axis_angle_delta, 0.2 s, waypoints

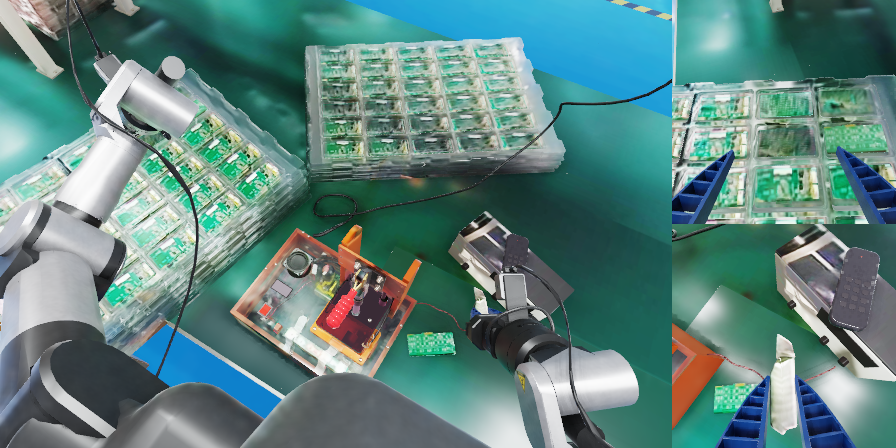R 438 -119 140, 48 30 -82, 52 -85 -1, 23. L 421 693 246, 17 69 -70, 97 -24 0, 101. Camera 109 18 917, 41 23 -88, 50 -87 0

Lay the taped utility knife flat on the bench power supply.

right position: 2.6 0.9 0.8; rotation: 0.00 -0.25 -0.97 2.1; gripper: 1.6
left position: 0.0 0.0 0.0; gripper: 10.2
